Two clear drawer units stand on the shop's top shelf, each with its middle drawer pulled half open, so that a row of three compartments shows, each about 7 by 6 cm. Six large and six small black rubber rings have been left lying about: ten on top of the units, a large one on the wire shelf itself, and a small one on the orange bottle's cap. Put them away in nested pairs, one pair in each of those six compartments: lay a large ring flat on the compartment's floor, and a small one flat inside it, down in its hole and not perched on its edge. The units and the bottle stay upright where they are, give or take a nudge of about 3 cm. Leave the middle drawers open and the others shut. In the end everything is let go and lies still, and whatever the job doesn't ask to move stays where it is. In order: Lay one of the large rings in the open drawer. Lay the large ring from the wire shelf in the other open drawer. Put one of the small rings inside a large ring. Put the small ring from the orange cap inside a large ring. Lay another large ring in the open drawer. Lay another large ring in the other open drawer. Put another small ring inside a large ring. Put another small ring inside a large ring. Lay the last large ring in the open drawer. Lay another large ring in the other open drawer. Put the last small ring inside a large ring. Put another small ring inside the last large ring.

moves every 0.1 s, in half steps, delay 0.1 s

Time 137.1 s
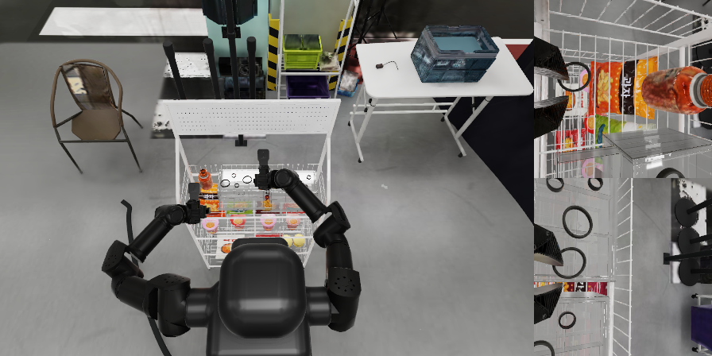C558 R508819441498587549600499504020e568761355 L435844414497587549600500506019e394768316

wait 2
R502510506 L504512506
R502518510 L504520510
R502520510 L502520510
R500514508 L497514512
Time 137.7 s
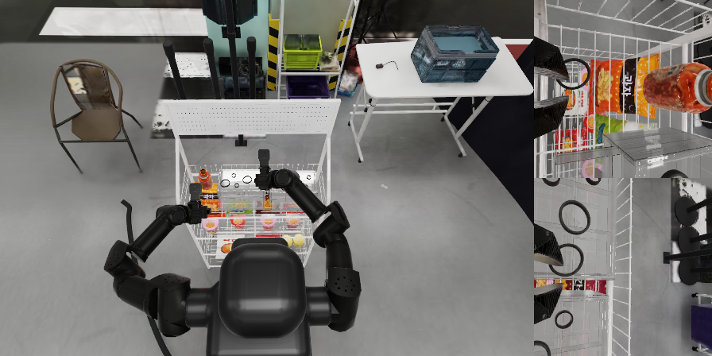C558 R509821443498587549600499504020e567761355 L435847415497587549600500505019e395769317

R502512508e498484508 L500512510
R500512508e500484508 L500510510
R506512508 L502510510
R504514506 L500510510
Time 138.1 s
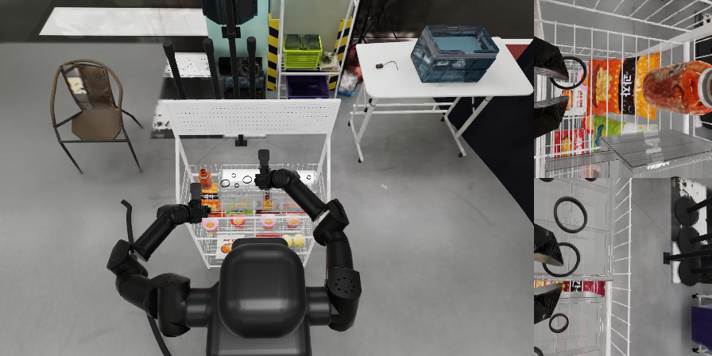C558 R509824445498587549600499504020e567759356 L435850417497587549600500506019e397770319

R500508504 L500508506
hold
hold
hold
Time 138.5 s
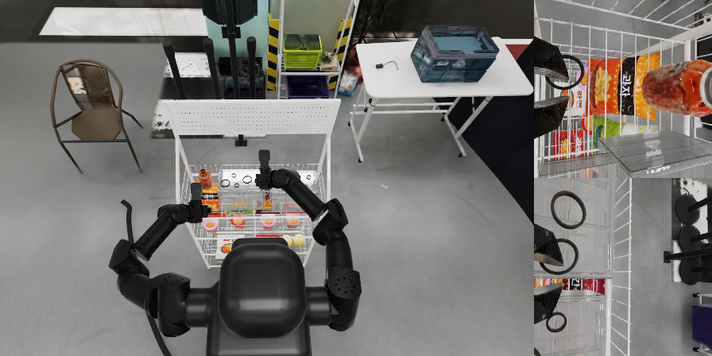C558 R509825445499587549600499504020e566758356 L435851418497587549600500506019e398770319

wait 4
R500500500498500500480 L500500500498500500481
R500500502498500500480 L500500500498500500481
R500500500500500500487 L500498500500500500488
R500500498
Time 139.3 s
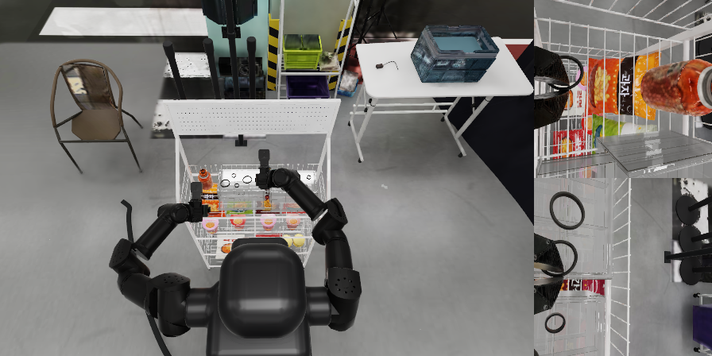C558 R509825445499587549600499504005e566758356 L435851418497587549600500506005e398770320

R502482490 L500478494
R505462486 L499460488
R520458457e565510489 L502424492
R537466428e593528472 L504400496
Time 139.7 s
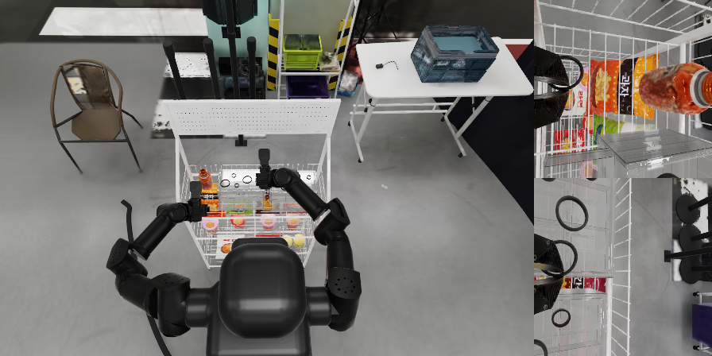C558 R510820442499587548600499504004e570759355 L435845416497588548600500506005e396769319

R556486404504498500497 L528410509506502500496
R551492392504496502497 L551436512508500500496
R554514410504498502497 L598476508506502498496
R549530434506498502497 L619494515506502498496
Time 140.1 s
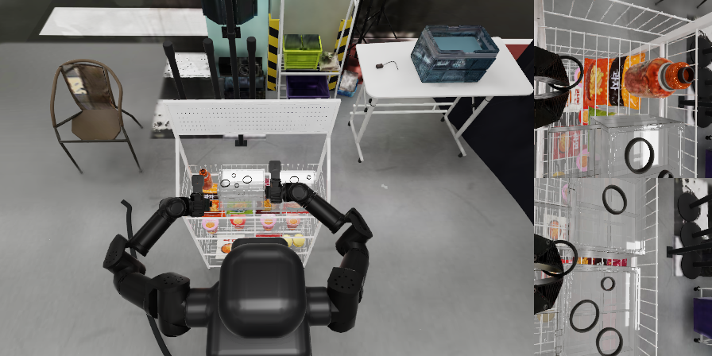C558 R522818425499586550600499504004e589766347 L442831417496586550600501507005e397767321

R547562468 L624510512
R540584492504500502497e536514464 L608512513504500500496e573544529
R528580505 L563526515e551534514
R518572503 L534544510
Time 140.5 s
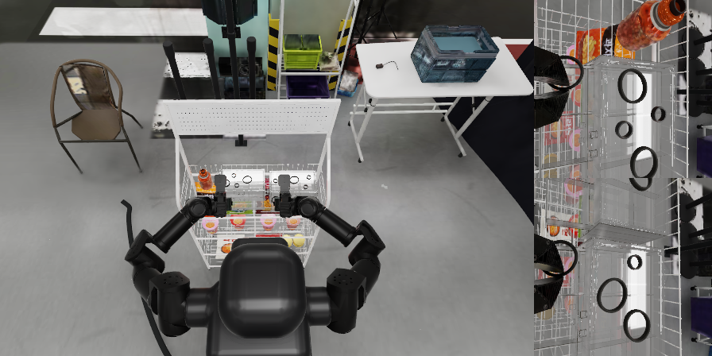C558 R530830420498584554600500504004e599771338 L465832420497584554600500505005e409774328

R504548506 L502546508
R502538502 L504538502
R498526502 L500528500
R500520500 L500520498
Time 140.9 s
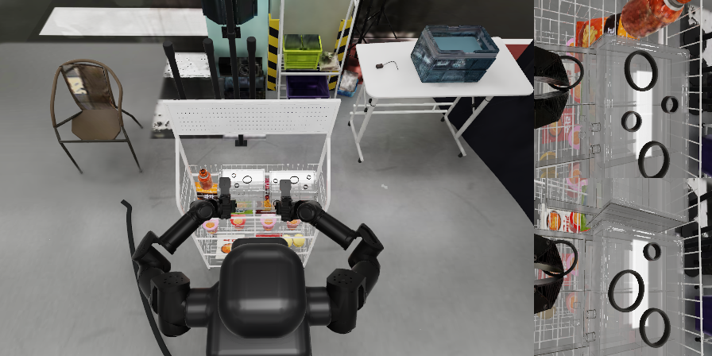C558 R532839421498584553600500504004e599772337 L467840422497584554600500506004e413777328

R498510500 L500510498
R500504500 L502504498
hold
hold
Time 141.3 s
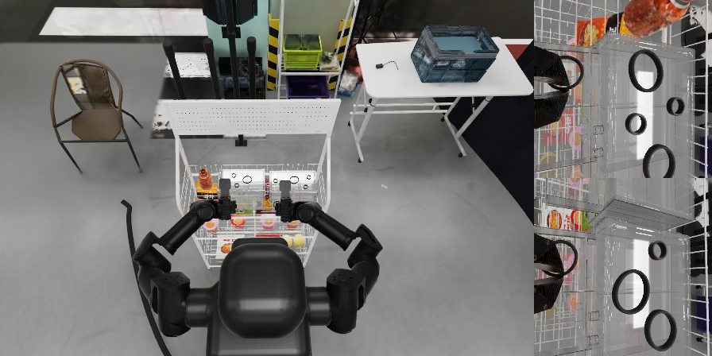C558 R531841421498585553600500504004e598773336 L467842422497584553600500506004e413778328

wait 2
R498498500500500500514 L498498500500500500514
R496496500500500500508 L496496500502500500507
R496482498500500500505 L496476496
R498470494 L498458490
R496442494 L482424491
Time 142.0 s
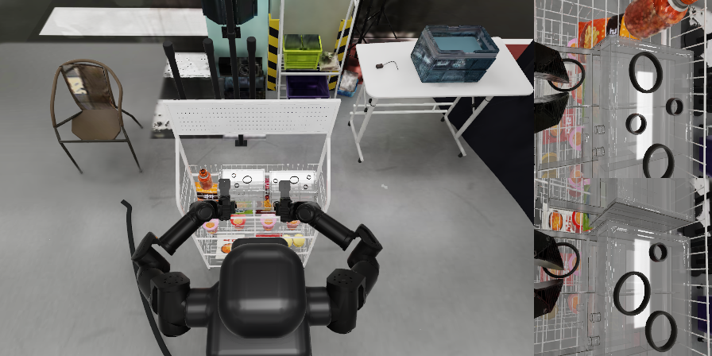C558 R531840420498585553600500504011e598773337 L466839421497584553600500506011e411777327

R496422492 L466398490
R490410500500498500500 L448388506506500500500
R488410505 L443396511508502500500
R483430527500500500500 L434430541508500500500
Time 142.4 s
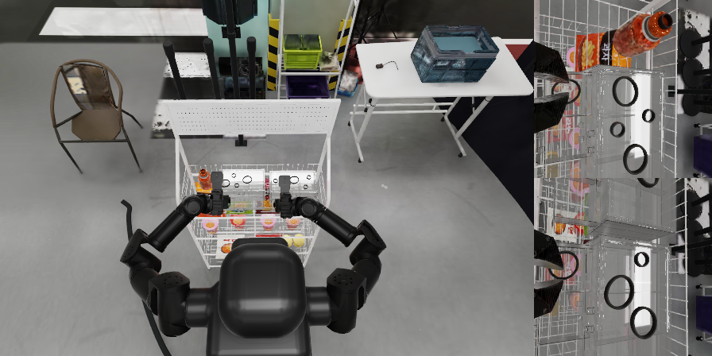C558 R530824418499586551600499504011e599769340 L458819419497584554600500506011e405770328

R480452541498500502500 L433456571508500500500
R485480567 L426480591
R486494587498502500500 L419486600506498500500
R488504582496502498500 L426492595506498500500
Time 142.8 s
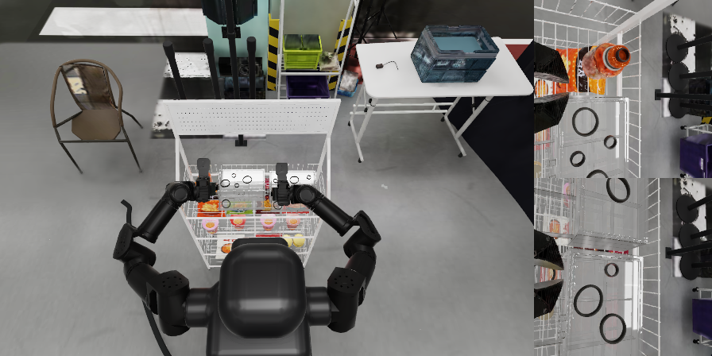C558 R526818428497586550600500505011e593764346 L446814433498581558600499505011e402764331

R491504570 L434496583
R496502550 L455494560
R497500532498500500500 L468494541502498500500
R499500514 L485498517
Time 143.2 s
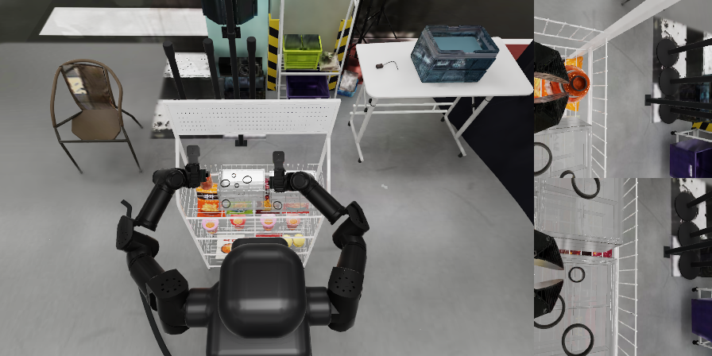C558 R523820440498587549600500504011e584759353 L434813449498580560600499505011e405758338

R502498506 L494498506
hold
hold
hold
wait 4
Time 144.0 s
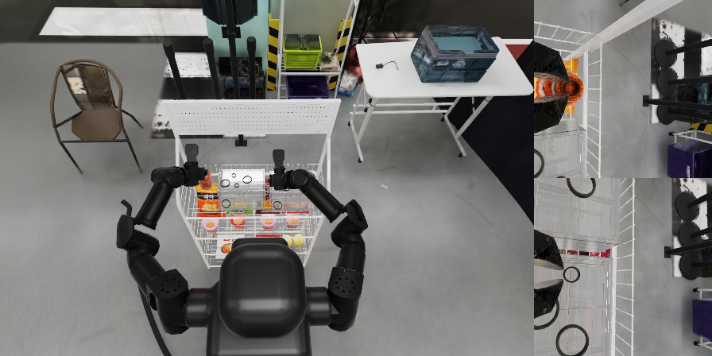C558 R523819441498587548600500504011e582758354 L434813450497580560600499505011e406757338

hold
R500510508500500500524 L500510506500500502523
R499518514500500500524 L500518510500500502523
R501520512500500498519 L502520510500500500518
R502516510500500498507 L500516508500498500507
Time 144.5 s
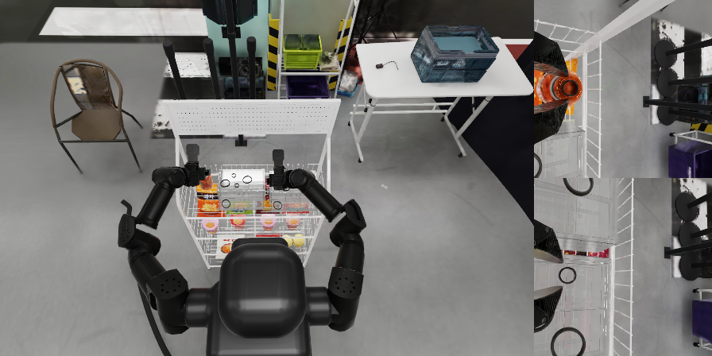C558 R523821443498587549600500505029e581758354 L434815451497580560600500505029e407757339

R500514508 L500514508
R500512510 L502512508
R502512510 L500512508
R502512508 L500510508
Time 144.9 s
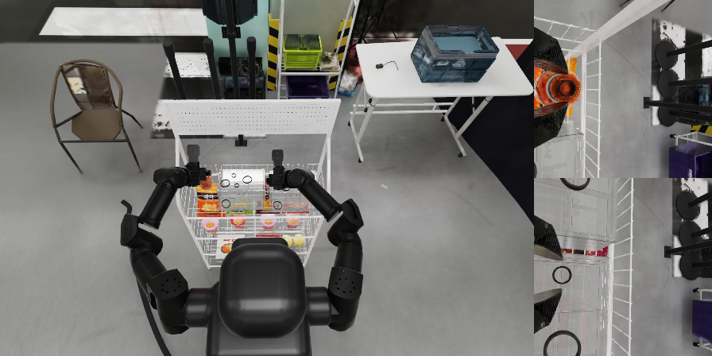C558 R523824445498587549600499505033e579758355 L433818452496580560600500506033e408757340

R502508506 L500508504
R500504502 L500504502
hold
hold
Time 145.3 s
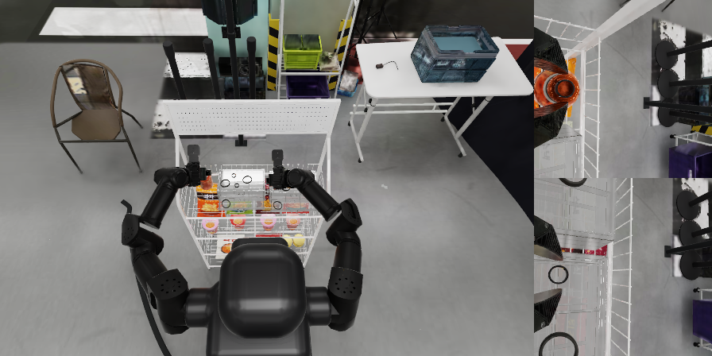C558 R523826446498587549600499505033e578757355 L433819453496580560600500506033e409758340

hold
R500500500500500500480 L502500502500500498479
R500500502500500500480 L500500502500500498479
R500500500500500500484 L498498500500500500484
R500498500500500500492 L500496500500500500491
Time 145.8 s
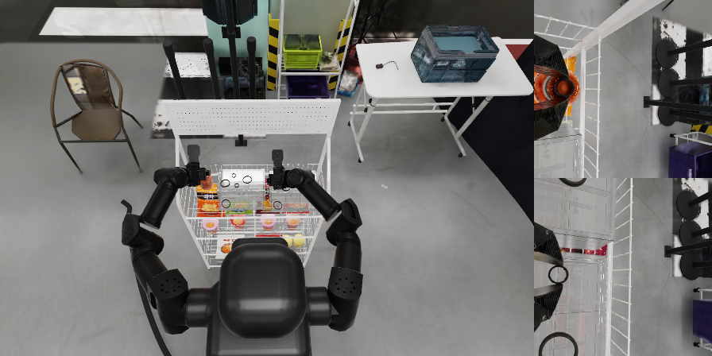C558 R523826446498587549600499505022e578757355 L434819453497580560600499506022e409757340

R500480492500500502492 L502476490500500500492
R501462486500502500492 L505456482500500500492
R504458456 L528460447
R503464426 L552476412
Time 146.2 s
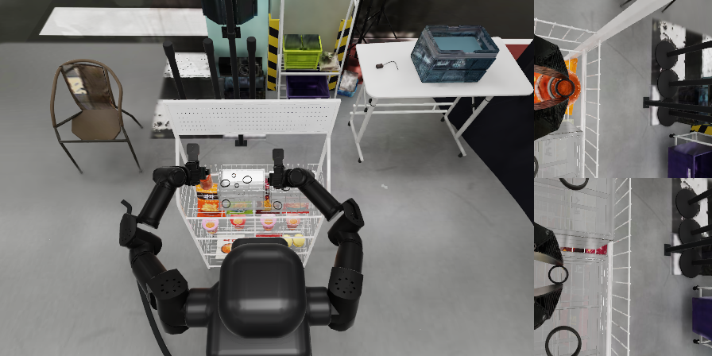C558 R524821443499587549600499504022e581758354 L434814450496580560600500507022e406758338

R507482400504498502490 L575498387502504500490
R503492388506496504490 L579502381506504500490
R502520404 L581520390504504498490
R501536432504498502490 L576530403e500554446
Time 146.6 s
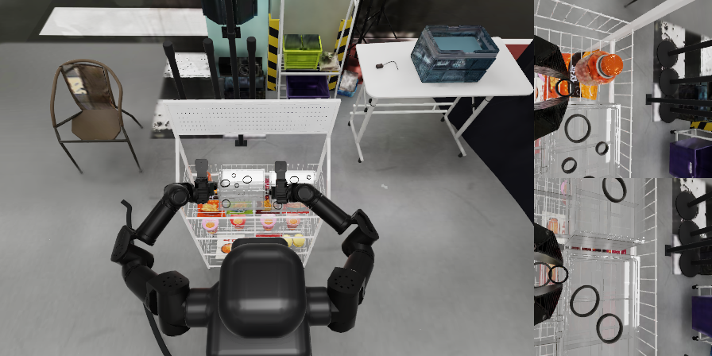C558 R526818424499586551600499504022e593765345 L447812429495578562600500507021e401766327

R503562470 L569566445502502498490e524558465
R502582490502500500490e507522478 L567598481504502498490
R506578502 L544604494
R504564504500500498490 L524592499
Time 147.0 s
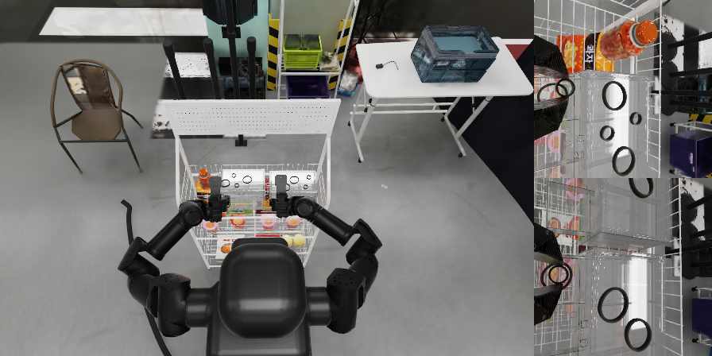C558 R526830419498585553600500504022e597771339 L460826421497576565600500505021e404776321

R502544506 L504566506
R500536500 L504552500
R500524500 L500534500
R500520500 L500526498
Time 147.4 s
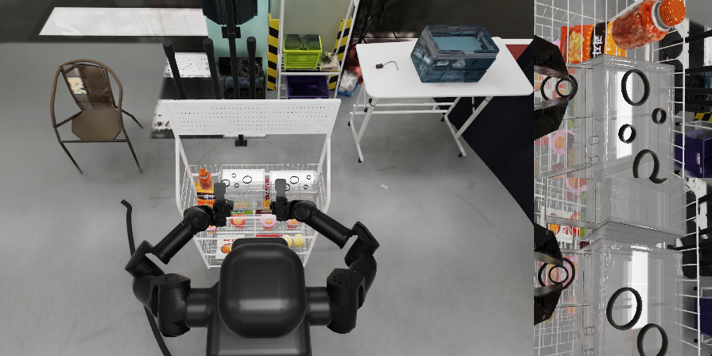C558 R527838420498584554600499504022e596773338 L462838422497577564600500505021e408780320

R498510500 L500516498
R500504498 L500508496
L500504498
L500504498
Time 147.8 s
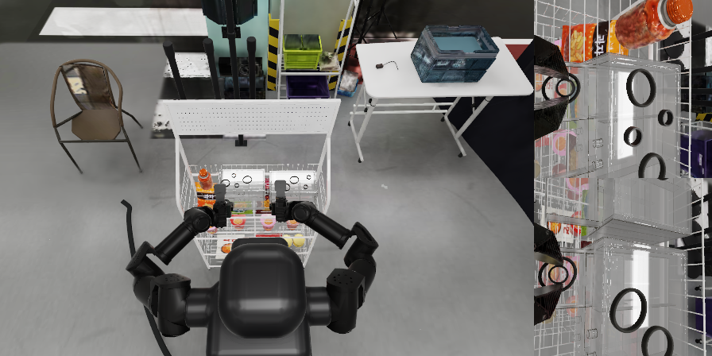C558 R527840420498585553600499504022e595773338 L462840422497577564600500506021e408781320

L500504498
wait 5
R500498500500500500514 L500496500502500500514
R500494500500500500507 L500494500502500500507
R500476496 L502474494
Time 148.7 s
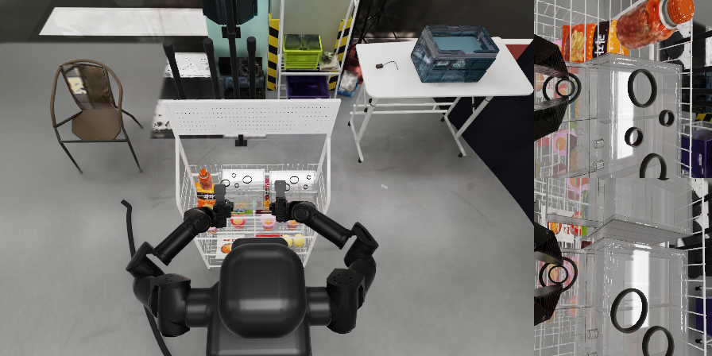C558 R526840420498585553600499504026e596773338 L462840422497577564600499506025e408781319

R502458494 L500456490
R514422497 L506418492494500500500
R526398495498500502500 L508392494490500500500
R537404518 L513396529492500500500
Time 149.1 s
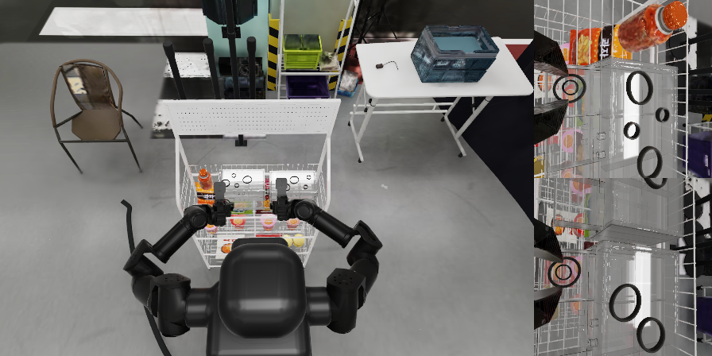C558 R529828417498586551600500504029e599769339 L463827418497580559600500506028e409777324

R544424536498500500500 L514428549488500499500
R547464558 L513468577486500499500
R548488582498502500500 L506494598488500499500
R539502566 L503506576488498501500
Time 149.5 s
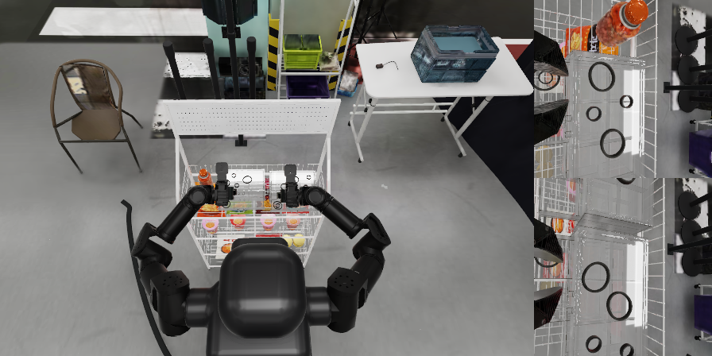C558 R536819425497587550600500505029e601763342 L467819429498585553600499505028e414771335

R528502545498502498500 L496502552490498502500
R511502521 L499500524
R504500508 L496498510
hold
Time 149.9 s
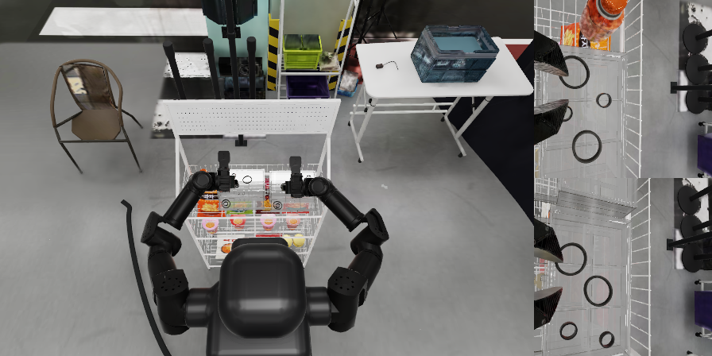C558 R541819433499587549600500504029e599760345 L466820438498588548600500506028e422765344

hold
L502496500
L502496500
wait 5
R500510506500500500491 L500510508500500500491
R499518512500500500491 L499518514500500500491
R499520512498500500493 L497520512500498500493
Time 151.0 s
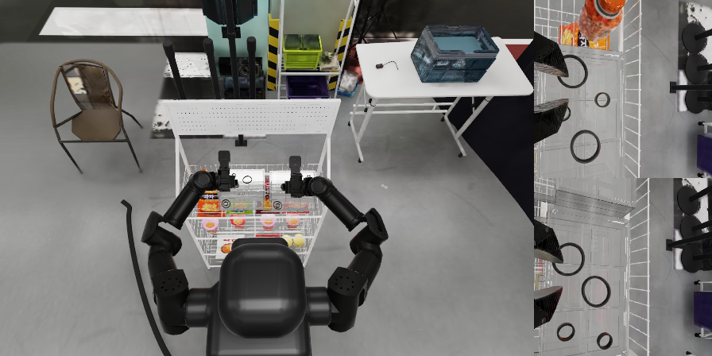C558 R541820434498587549600500504025e599760346 L467821439498587548600500505024e422765344

R500516510 L496516510
R502512510 L498516510
R502514508 L498516510
R502512508 L498514508
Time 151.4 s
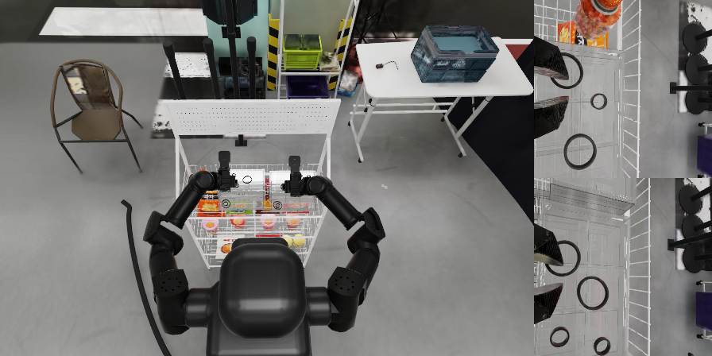C558 R540823436498588548600500504020e597760347 L467824441498587549600500506020e424765345

R500512508 L498514508
R500508506 L498510506
R500504500 L498504504
hold
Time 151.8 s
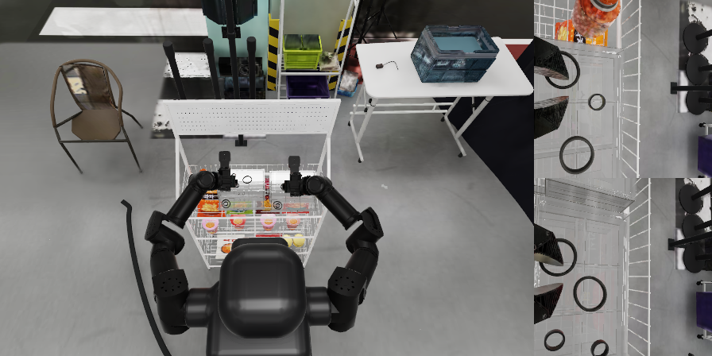C558 R540825437498588548600500504020e596760347 L466826442498587548600500506020e424764345

hold
hold
hold
R502500500500500500480 L500502500500500500480
R502500502500500500480 L500502500500500500480
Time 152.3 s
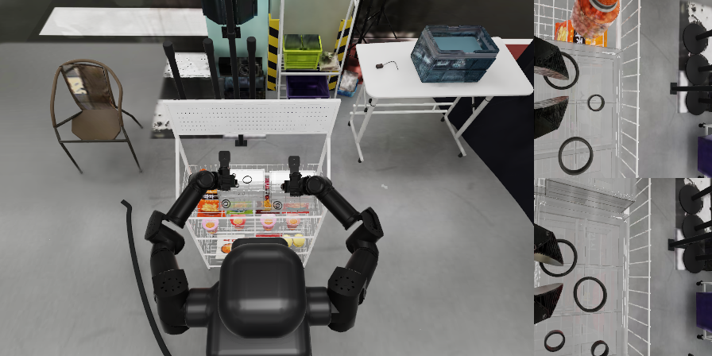C558 R540825437498588548600500504017e596760347 L466826442498587548600500506017e425764345

R500500500500500500487 L500500500500500500487
R500498500 L500498500500500500495
R500478492 L502478490
R503460486 L505456482
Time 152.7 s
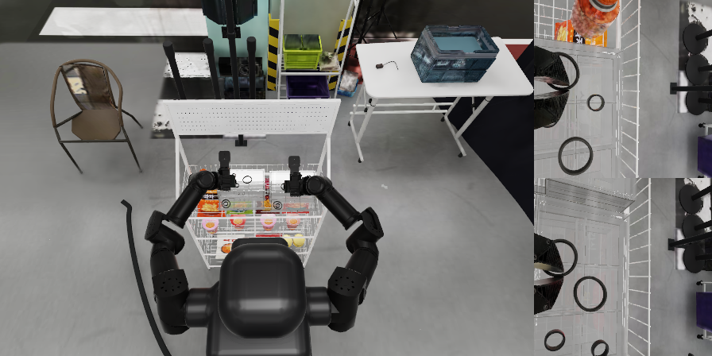C558 R540825437498588548600499504005e597760347 L466825442497588548600500506005e424765345

R512456454 L526456447
R522462423504500500497 L546470414504500500496
R526498417506498500497 L565498401
R521524427506498502497 L566512407506504498496
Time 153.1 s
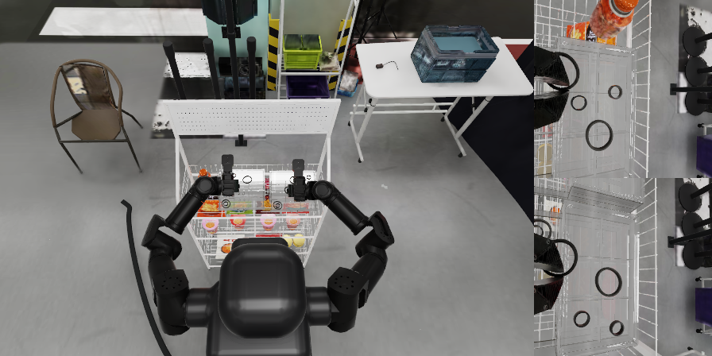C558 R544818427499587549600499504005e605760341 L472818430496587549600500507005e422770340

R524564459506500502497 L558550447506502498496
R520586491 L555582482506502500496e519530481
R512586501502500500497 L536590498e518518493
R508570504 L516580503
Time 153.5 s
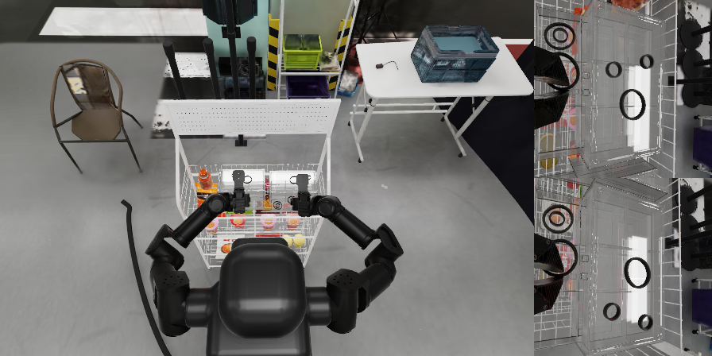C558 R549830421498584554600500504005e611765332 L484828422498584554600499506005e423778334

R498552502 L502560506
R502540504 L500546502
R500526502 L498532500
R500520500e490516496 L500524498
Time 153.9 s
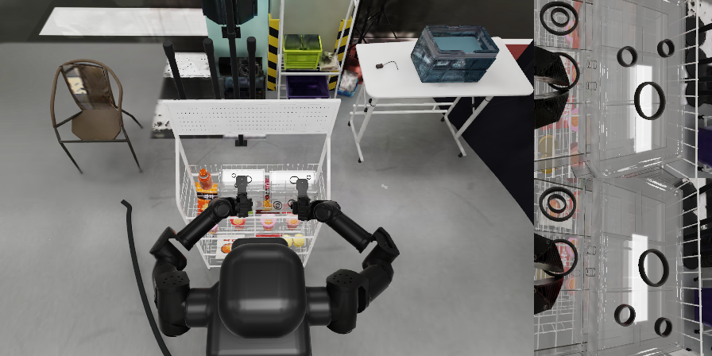C558 R549839422498584554600500504005e610768331 L485839424497584554600500505005e426780334

R498512500e492512496 L500514498
R498504500 L500506498
hold
hold
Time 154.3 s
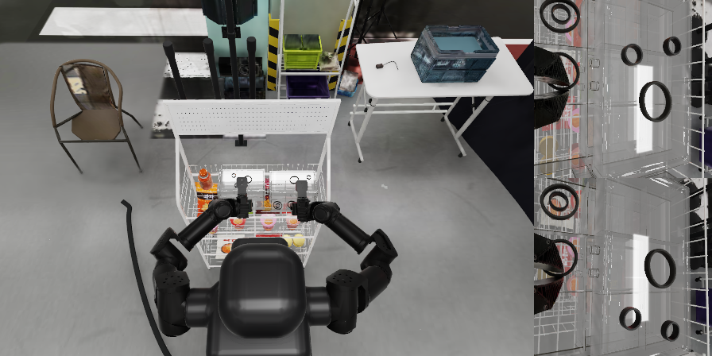C558 R549841422498584554600500504005e609770331 L485841424497585553600500506005e426780334

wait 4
R498498500500500500514 L498498500502500500514
R496494500500500500507 L496494500502500500506
R498482496500500500505 L496476494
R500470494 L498456490
R504442492 L492420490
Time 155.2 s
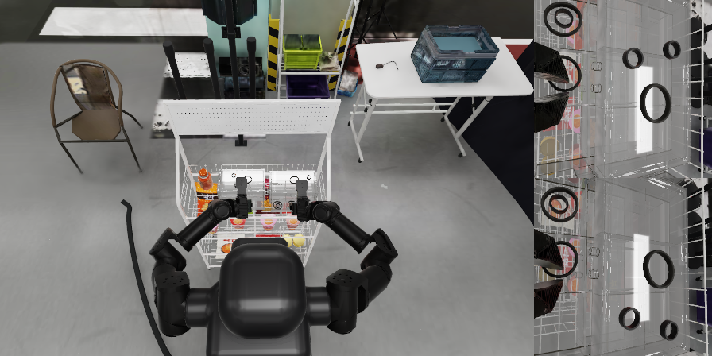C558 R549839421498585553600500504011e609769331 L484839422497585553600500506011e425780333

R508420490498498500500 L487394487498500500500
R518410499 L477398513
R526412505500500500500 L472418533500500498500
R531438523498500500500 L461460570
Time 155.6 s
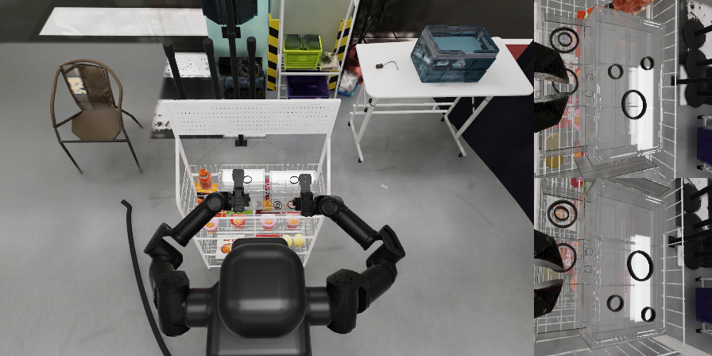C558 R553823419498586551600500504011e613763332 L481821422498586551600499505011e423774338

R530458543498500500500 L457486604498498500500e513434557
R529484557496500500500 L457502608496498502500e527430559
R525498563 L457502604496498504500
R520506547e473498527 L469504573
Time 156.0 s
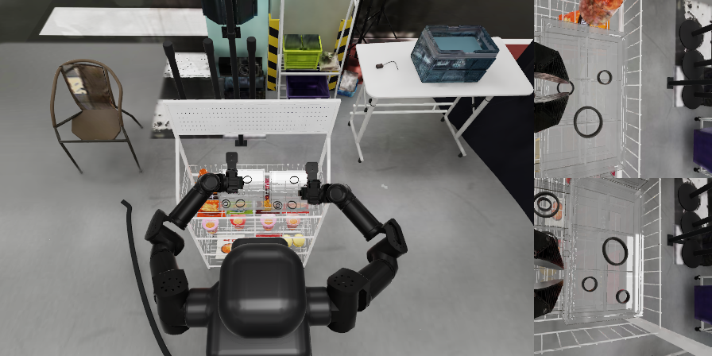C558 R557818428498587550600500505011e612759336 L475819440499587550600499505011e425764346

R513506529496502498500e479502519 L476502549
R501504512 L487502521
R502500506 L496498508
hold
